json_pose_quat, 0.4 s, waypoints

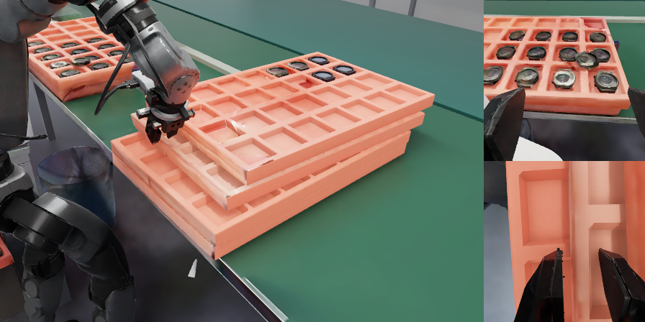R 101 -322 83, 22 45 -86, 92 -38 3, 26. L 164 216 164, 93 -24 -27, -25 -97 -1, 80. Camera -396 -799 460, 72 44 -53, 53 -85 1
{"right": {"position": [0.101, -0.322, 0.083], "rotation": [0.132, -0.800, -0.540, -0.225], "gripper": 0.026}, "left": {"position": [0.164, 0.216, 0.164], "rotation": [0.072, 0.790, -0.103, 0.599], "gripper": 0.080}}

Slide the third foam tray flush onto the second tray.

{"right": {"position": [0.100, -0.321, 0.083], "rotation": [0.133, -0.800, -0.540, -0.224], "gripper": 0.002}}
